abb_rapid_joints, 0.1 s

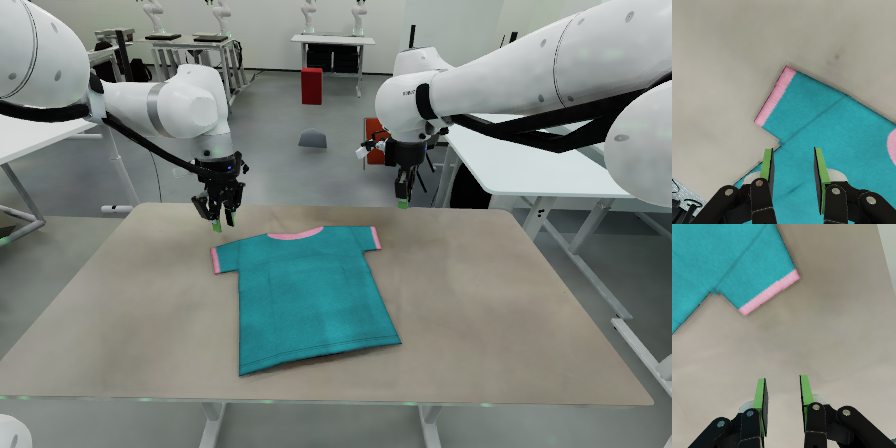R joints 20 22 1 -91 -5 107 -41, 604 -192 134, -5 -10 -99, 91 -41 0, 34. L joints 4 14 -19 -108 0 109 -68, 535 257 98, -23 -3 -97, 80 -57 -18, 34. Camera -76 6 578, 79 -3 -61, -1 -100 3
T_ROB_R: MoveAbsJ [19.7,21.7,1.3,-91.0,-4.5,106.8,-41.0], vmax, fine, tool0;
T_ROB_R: g_MoveTo 34.1;
T_ROB_L: MoveAbsJ [3.7,14.0,-18.6,-107.7,-0.3,109.3,-67.6], vmax, fine, tool0;
T_ROB_L: g_MoveTo 34.1;

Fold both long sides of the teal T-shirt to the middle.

T_ROB_R: MoveAbsJ [18.3,14.8,0.7,-100.6,-2.3,110.9,-37.2], vmax, fine, tool0;
T_ROB_R: g_MoveTo 34.6;
T_ROB_L: MoveAbsJ [3.1,10.4,-19.9,-113.7,1.6,114.0,-61.5], vmax, fine, tool0;
T_ROB_L: g_MoveTo 34.3;
